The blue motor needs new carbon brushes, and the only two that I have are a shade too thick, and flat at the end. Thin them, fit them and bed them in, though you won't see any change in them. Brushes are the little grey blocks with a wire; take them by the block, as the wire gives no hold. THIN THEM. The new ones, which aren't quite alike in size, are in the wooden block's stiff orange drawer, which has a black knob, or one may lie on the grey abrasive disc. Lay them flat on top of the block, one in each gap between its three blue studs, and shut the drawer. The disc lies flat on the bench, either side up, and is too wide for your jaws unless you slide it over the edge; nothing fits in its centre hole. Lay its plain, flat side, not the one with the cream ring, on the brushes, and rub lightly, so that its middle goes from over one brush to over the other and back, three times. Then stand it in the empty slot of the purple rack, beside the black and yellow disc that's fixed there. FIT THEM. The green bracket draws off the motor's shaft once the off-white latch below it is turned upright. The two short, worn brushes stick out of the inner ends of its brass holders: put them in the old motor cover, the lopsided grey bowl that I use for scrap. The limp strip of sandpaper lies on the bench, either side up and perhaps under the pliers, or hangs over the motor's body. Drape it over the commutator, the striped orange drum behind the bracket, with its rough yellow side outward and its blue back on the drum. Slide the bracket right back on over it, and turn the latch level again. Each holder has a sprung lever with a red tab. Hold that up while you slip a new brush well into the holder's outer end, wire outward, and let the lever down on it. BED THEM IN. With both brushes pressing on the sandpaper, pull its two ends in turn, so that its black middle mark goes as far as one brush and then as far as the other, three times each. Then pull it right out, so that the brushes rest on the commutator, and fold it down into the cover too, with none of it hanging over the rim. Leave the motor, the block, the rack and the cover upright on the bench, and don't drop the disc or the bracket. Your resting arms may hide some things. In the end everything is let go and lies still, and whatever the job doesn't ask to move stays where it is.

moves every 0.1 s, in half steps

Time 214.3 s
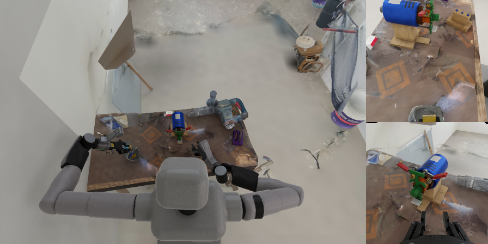C559 R509774377453537580586499551030e614734295 L408784374557579521534500406021e372700284

L484546493495500512490
L484548495495500512490
L486550493493500512490
L502548500493500514490
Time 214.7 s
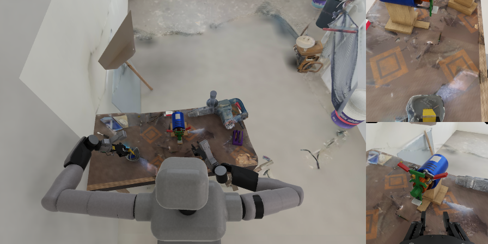C559 R509774377453537580586499551030e614734295 L404794372550585518535499406021e372702287

L514548505495500516490
L526546507495502516490
L528546505493502516490
L522544505493502514490e507528524
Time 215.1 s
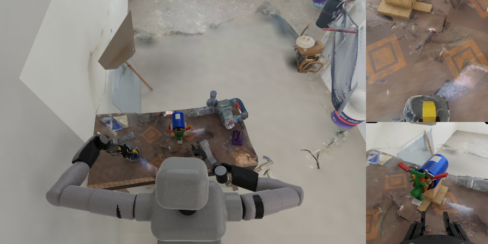C559 R509774377453537580586499551030e614734295 L407803374538591514535500406021e373705292

L514544501493502514490e507530520
L504542496493500514490
L494540496493500516490
L496524500498500510490
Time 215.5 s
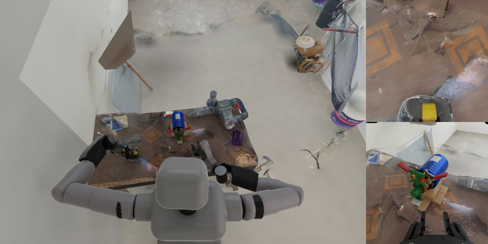C559 R509774377453537580586499551030e614734295 L407811373529595510535499406021e375709295

L502508500
hold
hold
hold
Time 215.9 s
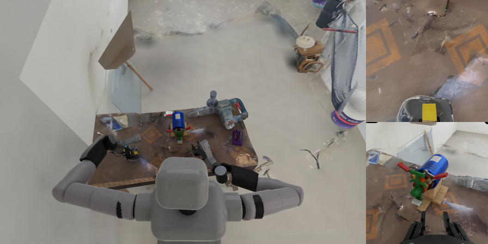C559 R509774377453537580586499551030e614734295 L407812373528595510535500406021e375709296

hold
hold
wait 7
L500506502
L498510506
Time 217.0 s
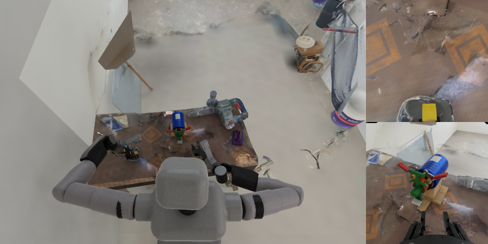C559 R509774377453537580586499551030e614734295 L407812373528595510535500406021e375709296

L498508504500500498514
L500504502500500500508
hold
hold
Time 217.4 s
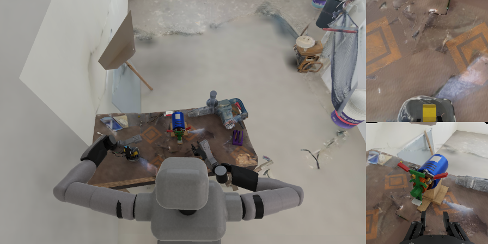C559 R509774377453537580586499551030e614734295 L407813374528595510535500406029e375710297

hold
hold
L500484500
L500470500
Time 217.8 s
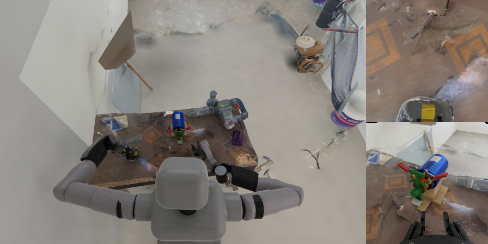C559 R509774377453537580586499551030e614734295 L407813373528595510534499406028e375710297

L498452502
L498442504
L492432504
L486426499
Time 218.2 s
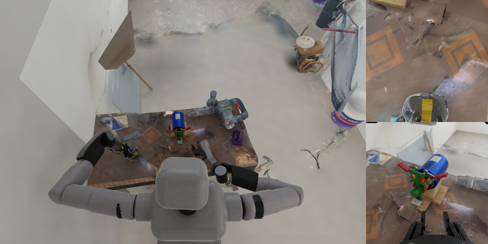C559 R509774377453537580586499551030e614734295 L407802373528595509534499406028e374706293

L458426492
L435428487
L417432482
L411436482
